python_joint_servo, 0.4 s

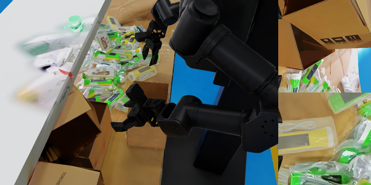R joints 9 -43 28 -119 -6 67 22, 265 -240 87, 17 17 -97, 74 -67 1, 61. L joints 69 23 13 -140 20 13 2, 240 276 256, 81 -12 -58, -16 -99 -1, 95. Camera -46 796 1082, 21 -61 -76, -94 -33 0
right.servo_j([0.152, -0.742, 0.495, -2.078, -0.113, 1.178, 0.385])
right.gripper.move(0.061)
left.servo_j([1.208, 0.396, 0.224, -2.451, 0.353, 0.220, 0.033])
left.gripper.move(0.095)

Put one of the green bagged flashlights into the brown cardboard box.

right.servo_j([0.074, -0.748, 0.571, -2.025, -0.097, 1.188, 0.424])
right.gripper.move(0.059)
left.servo_j([1.213, 0.396, 0.228, -2.451, 0.355, 0.218, 0.029])
